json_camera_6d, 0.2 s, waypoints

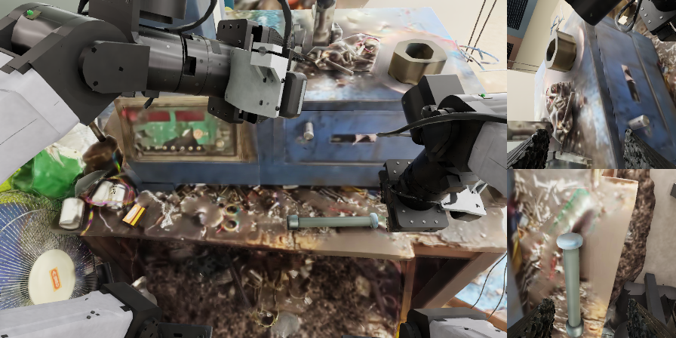R 223 72 520, 1 47 88, -1 88 -47, 49. L 43 -107 393, 84 -2 55, -17 94 29, 52. Camera 564, -5 -65 -76
{"right": {"position": [0.223, 0.072, 0.520], "rotation": [1.000, 0.003, -0.008, -0.007, 0.882, -0.471], "gripper": 0.049}, "left": {"position": [0.043, -0.107, 0.393], "rotation": [0.521, 0.337, -0.784, -0.166, 0.941, 0.294], "gripper": 0.052}}

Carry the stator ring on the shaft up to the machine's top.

{"done": true}
